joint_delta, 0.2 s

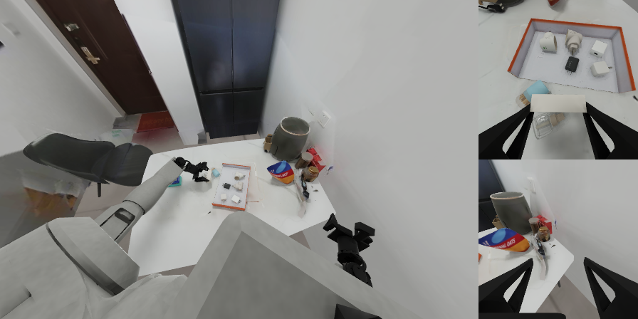R joints 31 -4 -2 127 -4 -26 -1, 444 -245 314, 94 -1 -34, 0 -100 2, 89. L joints -18 37 12 -77 -3 -7 66, 399 482 93, 37 -60 -71, -86 -51 -1, 77. Torso joints -137. Base. Head 31 55. Camera 121 80 909, 50 29 -81, 51 -86 2

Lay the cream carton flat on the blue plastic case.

L487510514468507516506498 B500500500
